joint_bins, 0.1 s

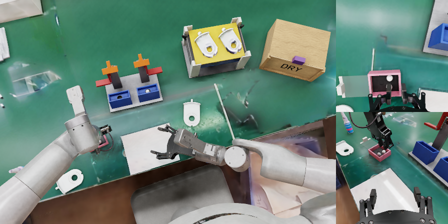R joints 1 46 -57 -113 27 7 -4, 309 19 84, 54 75 -40, 81 -58 0, 70. L joints -66 49 94 -101 -138 23 64, 402 200 56, 19 2 -98, 10 -99 0, 19. Camera 173 37 1036, 22 -8 -97, -33 -94 0

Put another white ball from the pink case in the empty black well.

128 128 128 128 128 128 128 255 129 129 128 128 129 128 127 69
